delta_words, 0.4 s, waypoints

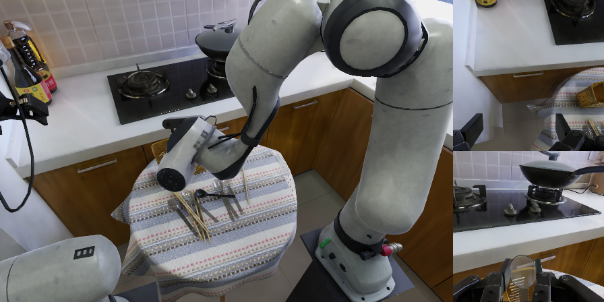R -109 604 670, 6 38 92, 99 -12 -2, 33. L -452 379 431, -13 86 49, 95 -4 31, 87. Camera 791, 0 73 68, 100 0 0

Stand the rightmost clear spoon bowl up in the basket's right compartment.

R left 3 down 14 tipaway 0 close 33 L right 0
